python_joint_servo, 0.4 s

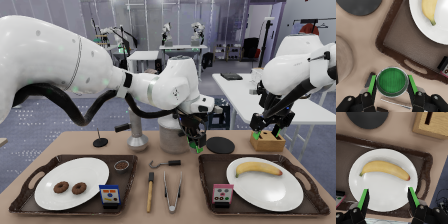R joints 15 -19 -8 -135 -4 122 -2, 470 -358 184, 16 3 -99, 20 -98 0, 74. L joints -36 20 -10 -96 -1 127 18, 482 -106 130, 10 -19 -98, -89 -45 0, 58. Camera -102 -24 555, 90 3 -43, 3 -100 -2
right.servo_j([0.255, -0.338, -0.137, -2.349, -0.068, 2.128, -0.039])
right.gripper.move(0.074)
left.servo_j([-0.636, 0.349, -0.183, -1.677, -0.013, 2.220, 0.321])
left.gripper.move(0.058)

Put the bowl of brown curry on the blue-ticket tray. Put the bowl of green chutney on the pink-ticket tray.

right.servo_j([0.154, -0.383, -0.212, -2.343, -0.109, 2.096, -0.018])
left.servo_j([-0.689, 0.633, -0.215, -1.419, 0.034, 2.228, 0.420])
left.gripper.move(0.018)
